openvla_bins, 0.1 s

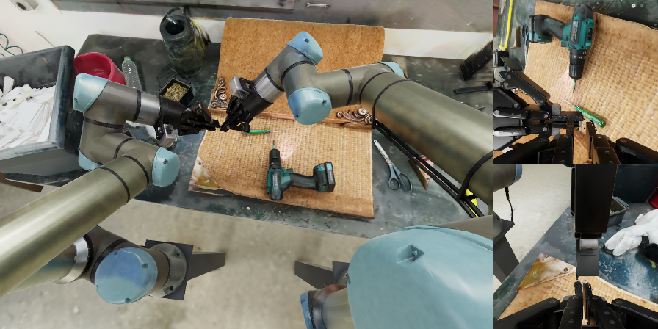R -66 -113 660, -65 43 63, -24 -90 37, 4. L -100 -116 643, 72 9 68, -64 43 63, 15. Camera 767, -6 -37 -93

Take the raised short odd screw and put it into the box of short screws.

128 128 128 128 128 128 0 129 128 129 128 128 128 45
